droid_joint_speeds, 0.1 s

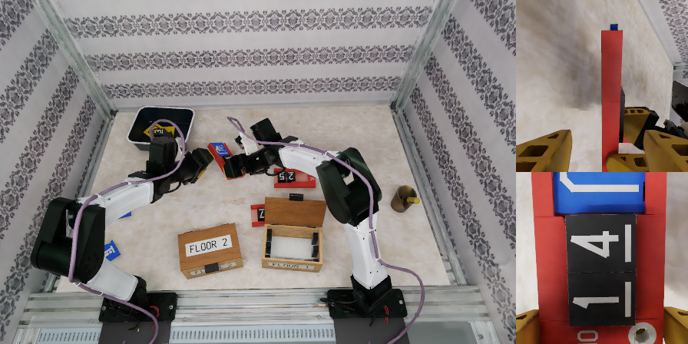R joints 33 122 87 -19 -34 16, 387 49 77, 12 72 -68, 51 -63 -58, 70. L joints -16 88 47 5 21 -57, 388 133 124, 62 -54 -56, 20 -59 78, 44. Camera -167 -41 893, 56 2 -83, -1 -100 -3

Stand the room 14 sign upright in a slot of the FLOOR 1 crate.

[0.00, 0.00, 0.00, -0.01, 0.00, 0.00, 0.37, -0.06, 0.23, 0.05, 0.20, 0.02, -0.05, 0.52]
